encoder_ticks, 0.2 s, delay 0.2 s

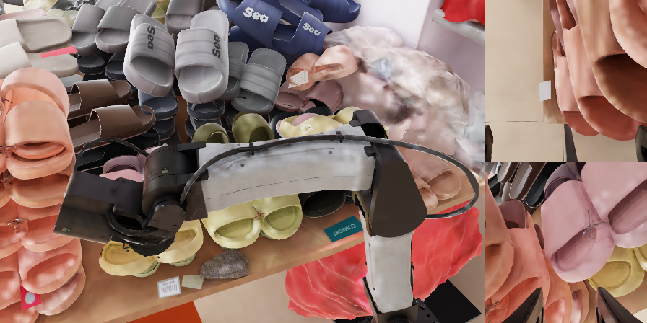R joints 76 105 100 -58 50 108, 225 66 253, 81 11 -58, -37 -67 -64, 37. L joints 13 78 98 -84 7 10, 277 357 302, 45 -1 -89, 3 -100 3, 98. Camera -255 59 729, 71 -27 -65, -35 -94 0
2911,3238,3186,1386,2612,3274,37,2201,2936,3164,1089,2124,2164,98

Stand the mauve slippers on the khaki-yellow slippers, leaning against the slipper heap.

2935,3248,3005,1643,2726,3360,36,2201,2936,3164,1089,2124,2164,98
